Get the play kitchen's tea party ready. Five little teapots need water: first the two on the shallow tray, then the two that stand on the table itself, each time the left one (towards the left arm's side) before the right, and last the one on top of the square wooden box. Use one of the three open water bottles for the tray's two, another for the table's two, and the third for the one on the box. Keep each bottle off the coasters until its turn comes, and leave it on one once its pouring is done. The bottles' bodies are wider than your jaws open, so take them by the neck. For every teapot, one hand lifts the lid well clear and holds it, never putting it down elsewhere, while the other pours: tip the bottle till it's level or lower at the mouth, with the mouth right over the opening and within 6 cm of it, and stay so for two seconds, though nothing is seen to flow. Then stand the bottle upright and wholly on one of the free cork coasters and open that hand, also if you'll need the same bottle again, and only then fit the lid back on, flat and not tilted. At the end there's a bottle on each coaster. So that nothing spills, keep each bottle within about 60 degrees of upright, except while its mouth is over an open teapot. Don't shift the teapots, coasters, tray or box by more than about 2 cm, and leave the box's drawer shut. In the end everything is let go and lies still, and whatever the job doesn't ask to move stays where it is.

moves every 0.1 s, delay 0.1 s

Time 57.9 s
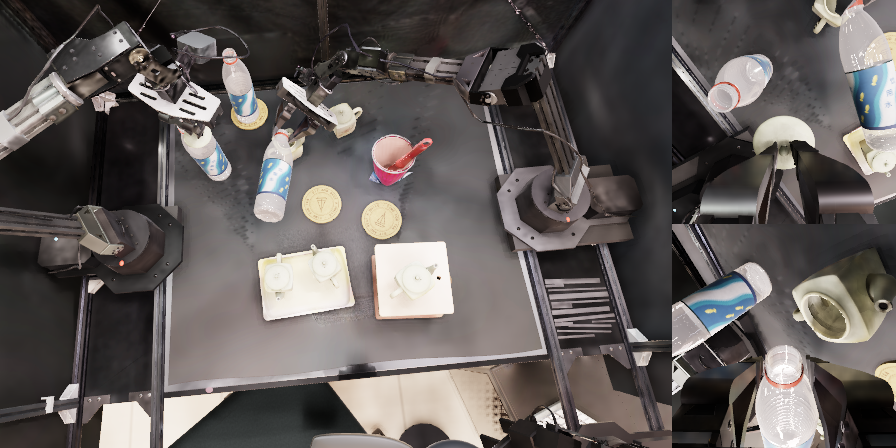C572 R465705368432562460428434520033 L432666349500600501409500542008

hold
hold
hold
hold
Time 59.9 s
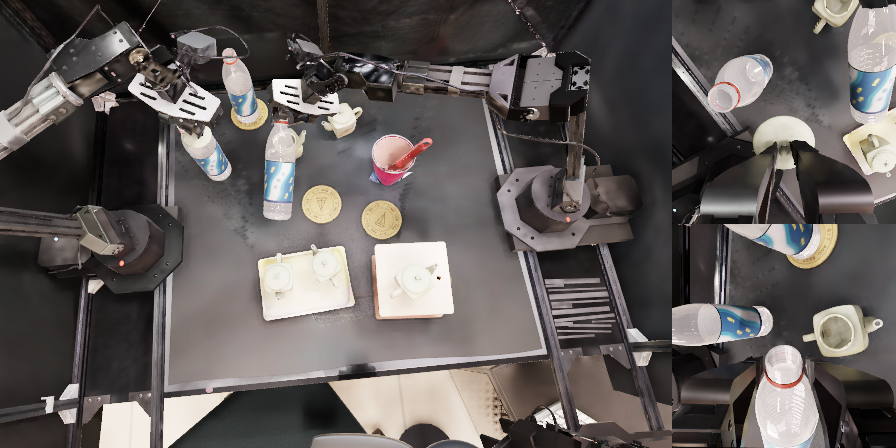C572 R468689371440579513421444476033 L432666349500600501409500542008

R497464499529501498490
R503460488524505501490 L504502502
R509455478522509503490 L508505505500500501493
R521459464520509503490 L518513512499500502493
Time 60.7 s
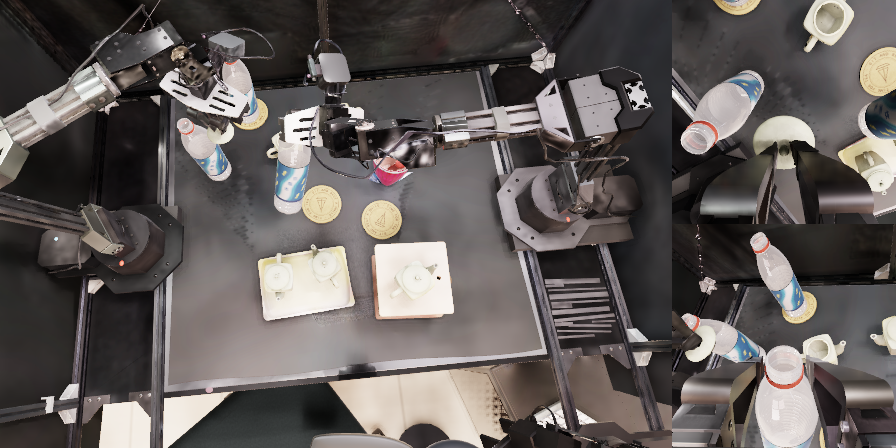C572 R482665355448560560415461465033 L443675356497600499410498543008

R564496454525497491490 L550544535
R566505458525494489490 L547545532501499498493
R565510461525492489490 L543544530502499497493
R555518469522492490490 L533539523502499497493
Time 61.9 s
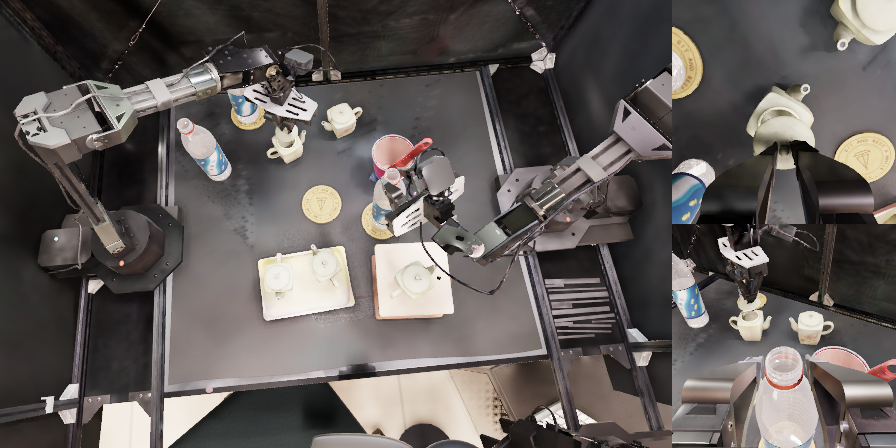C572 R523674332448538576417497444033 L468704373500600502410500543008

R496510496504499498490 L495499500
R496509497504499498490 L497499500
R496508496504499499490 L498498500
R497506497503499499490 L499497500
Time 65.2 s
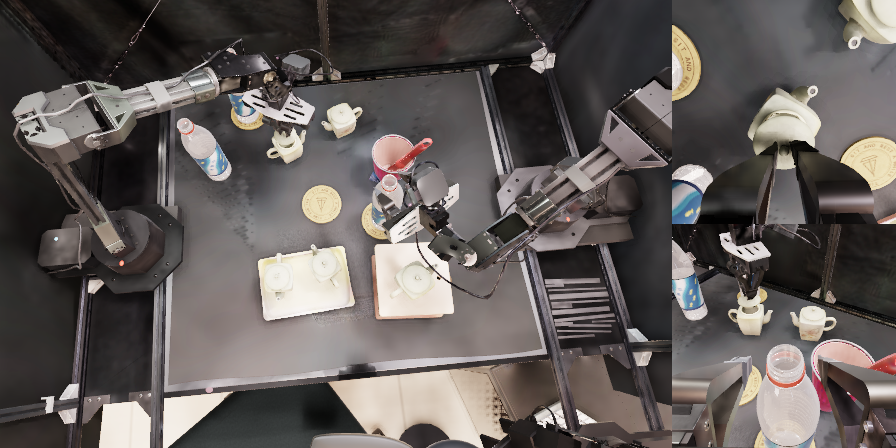C572 R522680331447536577418501443052 L467708373501600502410500543008

L500512499
L499513499
L499513499
L499512499
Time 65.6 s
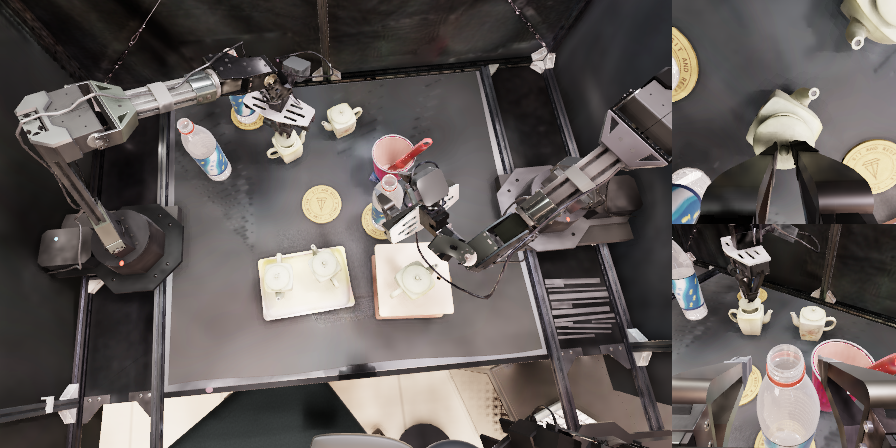C572 R522680331447536577418501443052 L467710373501600502410500543008

L499510499
L499509499
L499508499
L499507499499500502517
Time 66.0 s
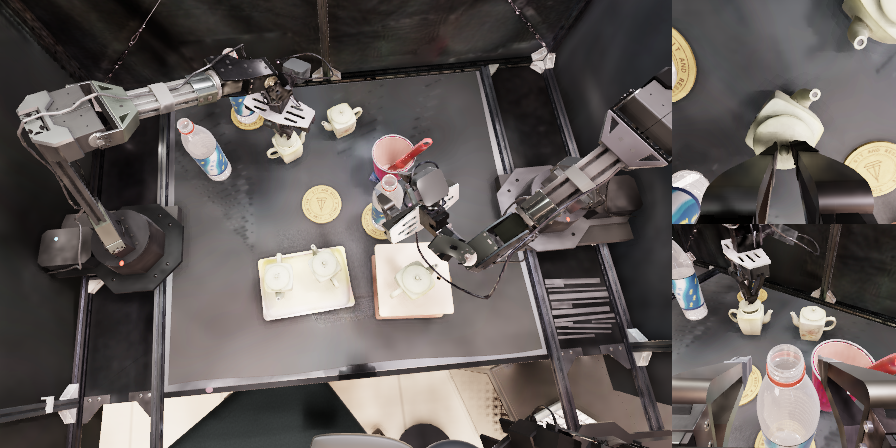C572 R522680331447536577418501443052 L467711373501600502410500543008

L499507499499500502517
L499507499499500502513
L500505499
L501502500
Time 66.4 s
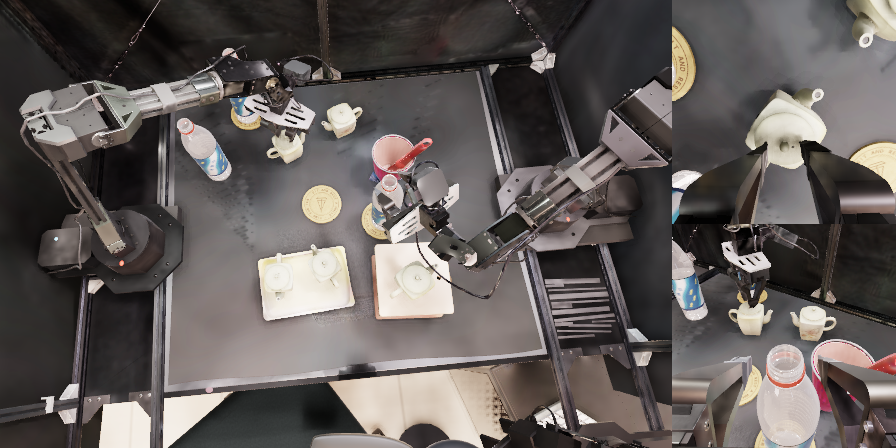C572 R522679331447536577418500443052 L467713373500600501410499543023

hold
hold
hold
hold
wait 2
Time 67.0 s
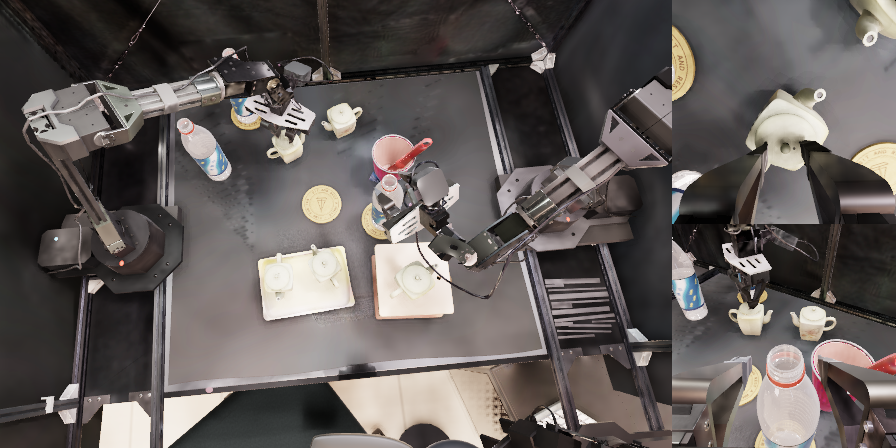C572 R522679331447536577418500443052 L466713373499600501410499543023

hold
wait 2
L500495500
L500490500
L500480499
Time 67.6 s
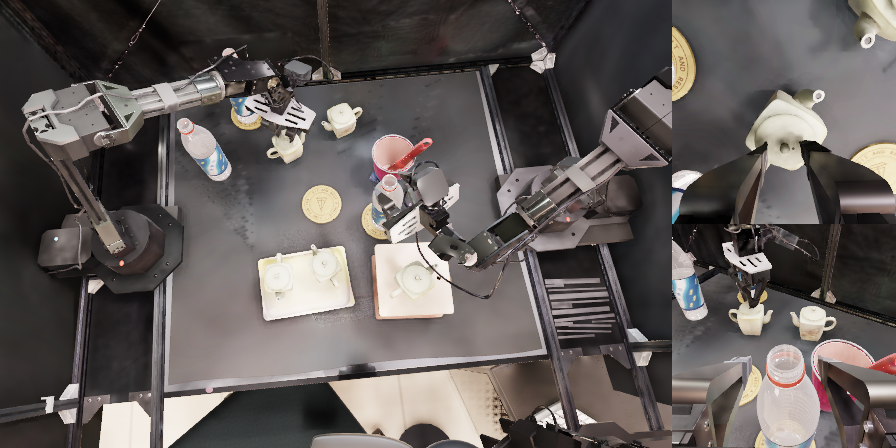C572 R522679331447536577418500443052 L467713373499600501410499543023

L500470500
L506467503
L511470505
L525474512503501498500
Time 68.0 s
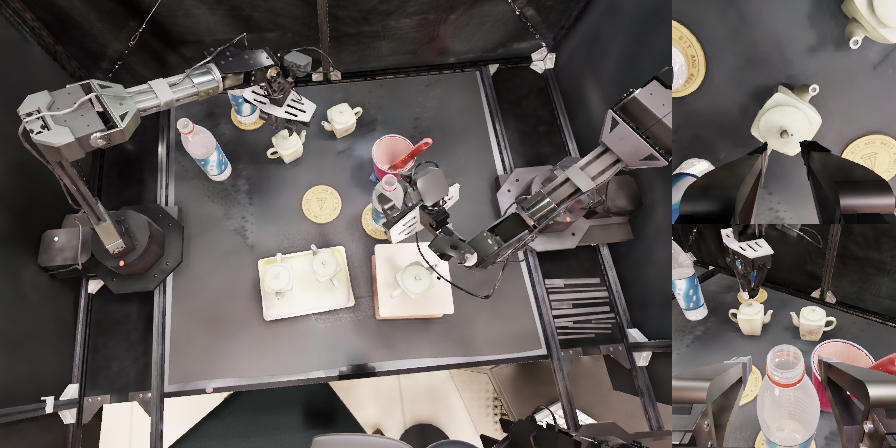C572 R522679331447536577418500443052 L467705374498600500409498542023

L536478518504501498500
L552486525506501498500
L562491530508501497500
L558500528508501496500
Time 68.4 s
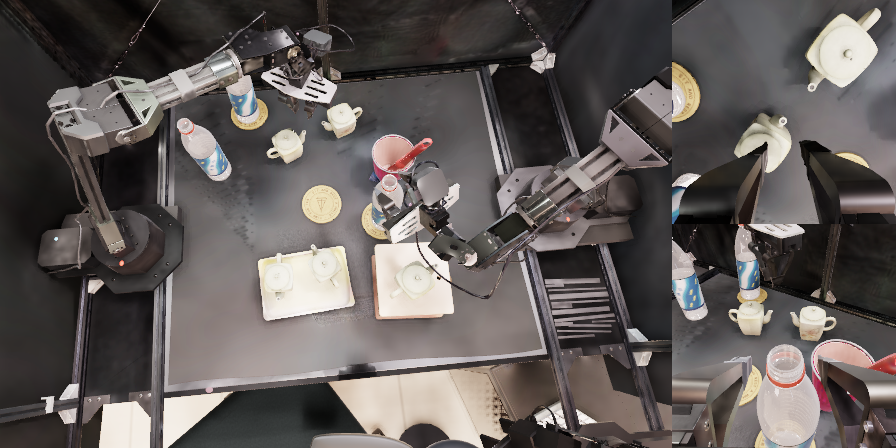C572 R522679331447536577418500443052 L481699382501600506409498542023

L551504523508501495500
L538511518507500496500
L529516513505500496500
L517517507503500497500
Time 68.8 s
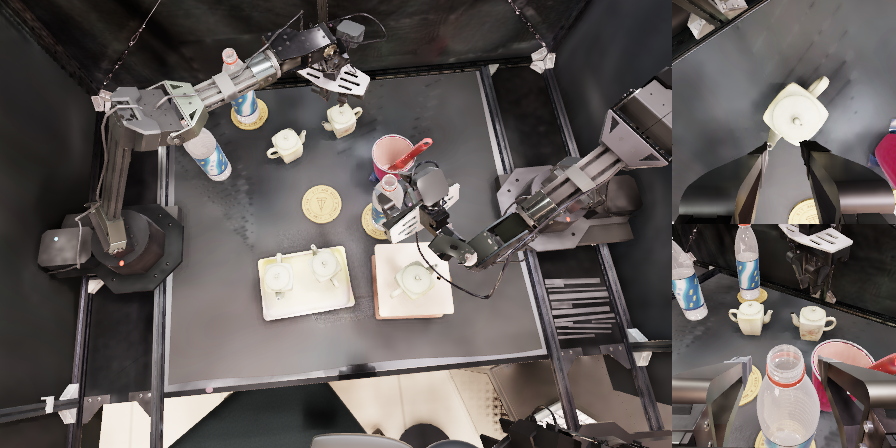C572 R522679331447536577418500443052 L497702390505599514409498542023

L508514502
L503506500
L500503498
L499501497
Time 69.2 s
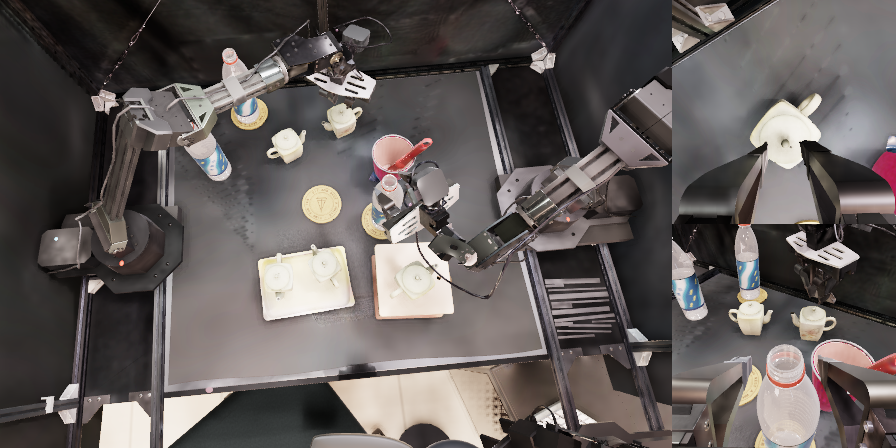C572 R522679331447536577418500443052 L500707392507598517409500542023

L499500498
L500500498
L500498499
L500498499
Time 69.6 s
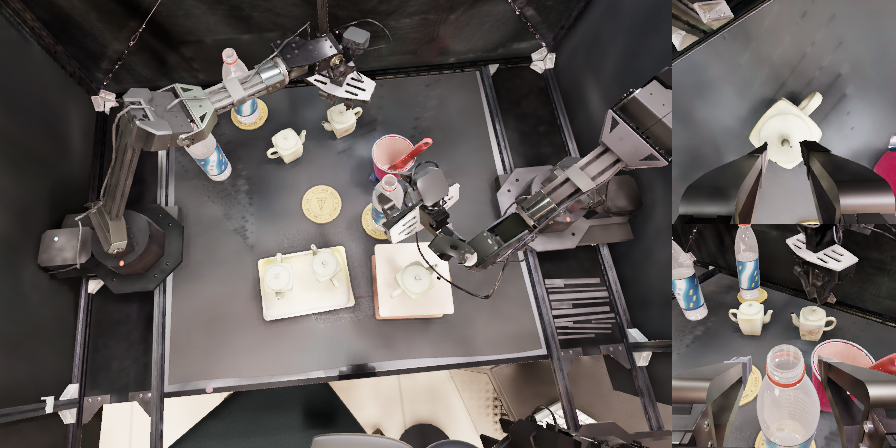C572 R522679331447536577418500443052 L500708391507598516409499542023

L500497500
L501497500
L500497500
L500497500
L500497501
L500497501
L500497501
L501497500
L501498500
L500498501
L500498501
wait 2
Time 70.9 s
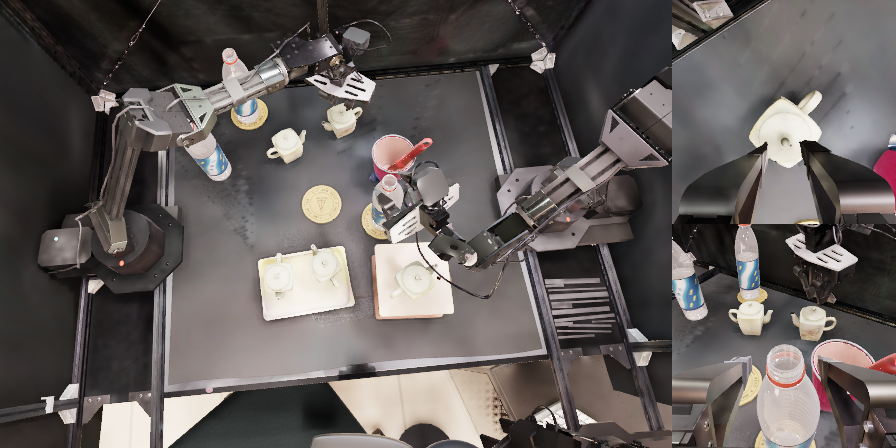C572 R522679331447536577418500443052 L500707391507598516409499542023

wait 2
R500501502 L501504500
R500502503500500501500 L500507501
R500502503 L500513500
R501501503 L499518500
R501501502 L499518499
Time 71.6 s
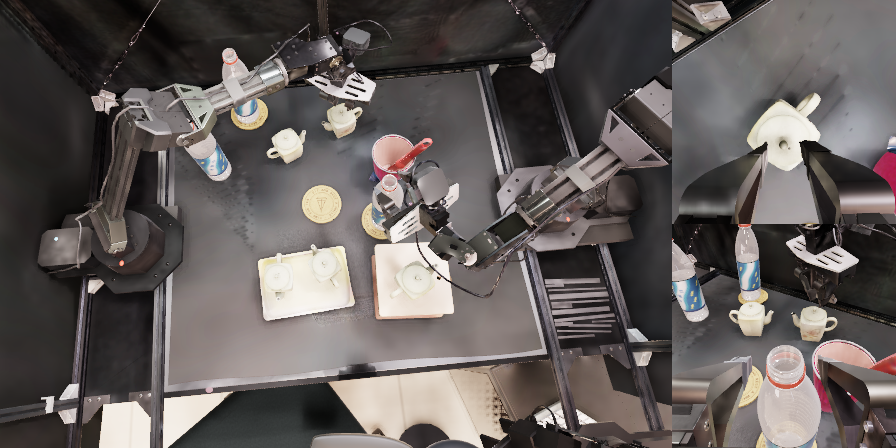C572 R522680331447536577418499443052 L501708391508598517409500542023

R501501502 L499518499
L498515499
L497514499
L498512499
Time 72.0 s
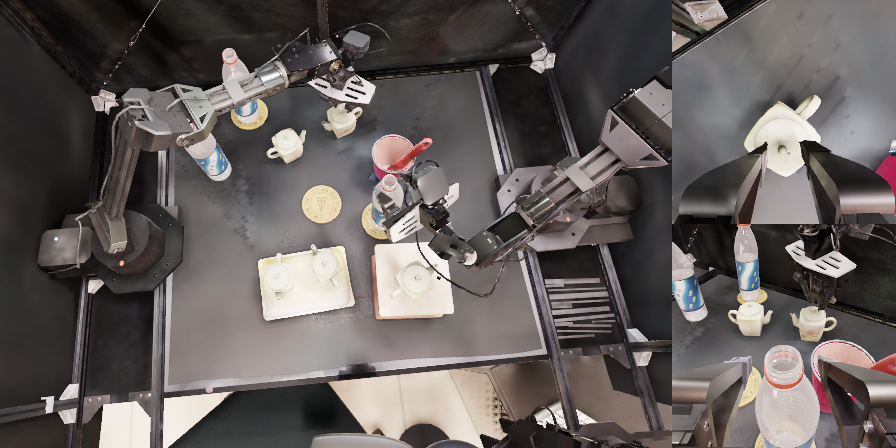C572 R522680332447536577418500443052 L501710391509598517409501543023

L498511499
L497512499
L498511499
L498510499
L498508500
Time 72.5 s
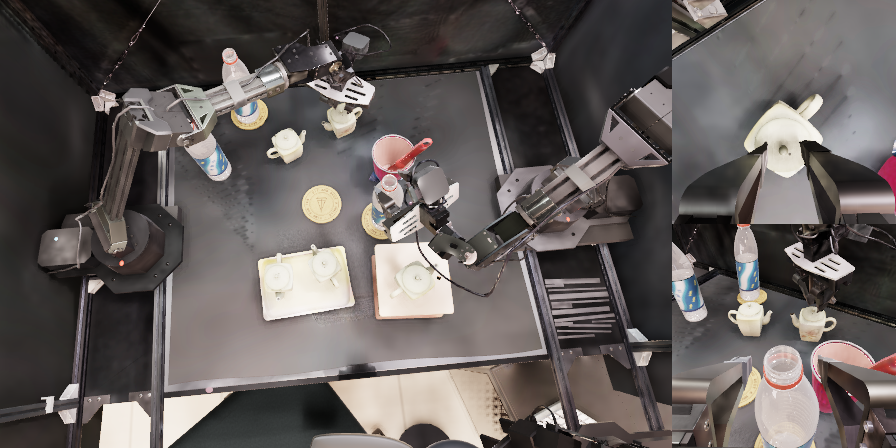C572 R522680332447536577418500443052 L500711391508598517409500542023

L499506500
L499503500
hold
hold
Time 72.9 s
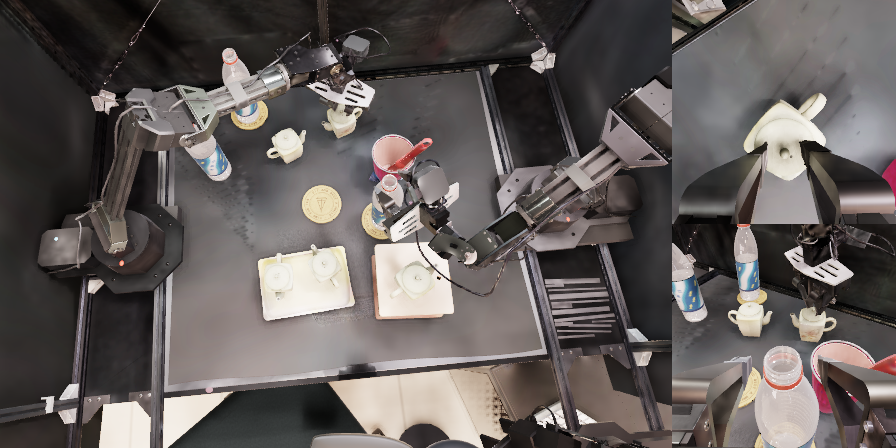C572 R522680332447536577418500443052 L500713391507598517409499542023

hold
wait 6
R500501500500500500460 L500500500500500500477
R500501499500500500460 L500500501500500500477
R500500500500500500461 L500500501500500500489
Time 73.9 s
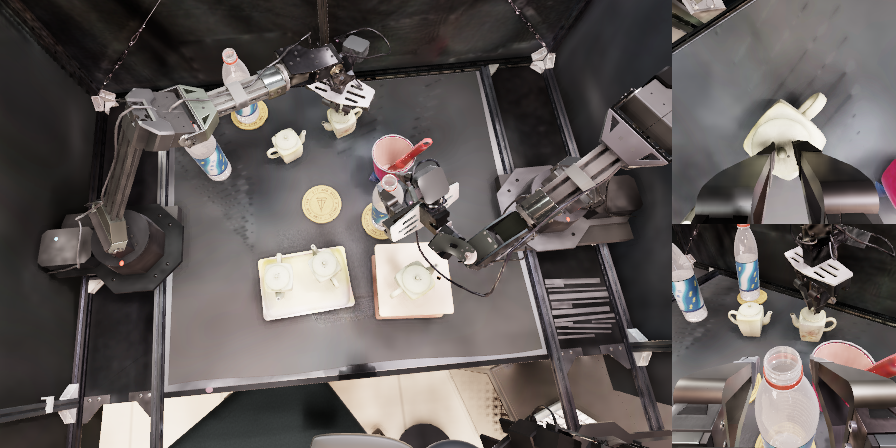C572 R522680332447536577418499443037 L500713391507598517409499542010

R500500500500500500467 L499501500500500501493
R500501500500500500467 L499500501500500500493
R500500500500500500467 L500500501500500500493
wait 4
R500495500 L501495500
R500490500 L501489500
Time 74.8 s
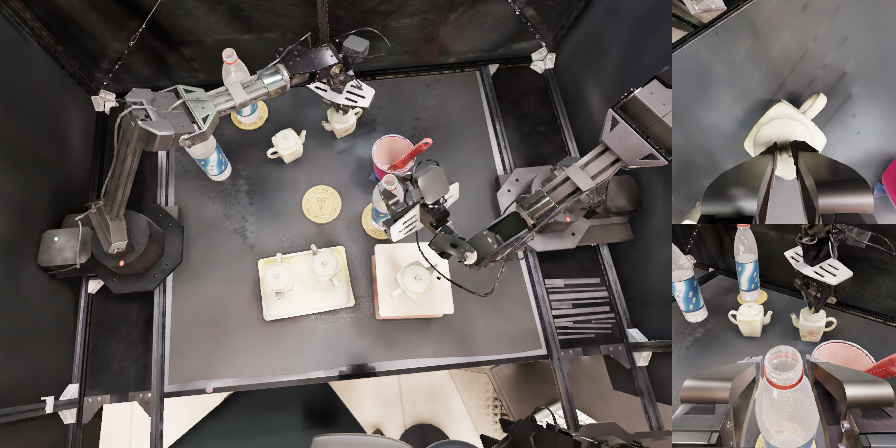C572 R522680332447536577418499443034 L500713391507598516409499542008

R500480500 L501478500
R499472499 L502469500
R493467504496500502490 L498458505504501498493
R487465510493499503490 L494448511507501498493
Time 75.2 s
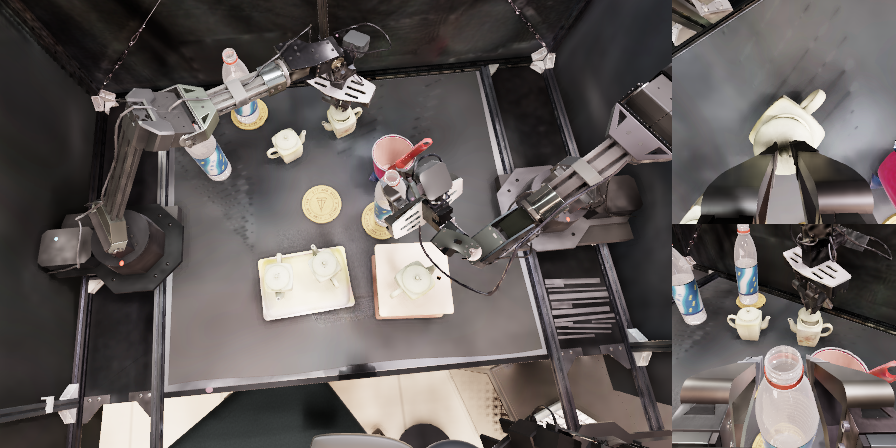C572 R523674332447536577418501443034 L499709391505599516409498542008

R479458523490497504490 L487431516512501496493
R473452532488495505490 L481419517515501495493
R468449542490492504490 L472419512515501495493
R466448548492489503490 L463428504512500497493
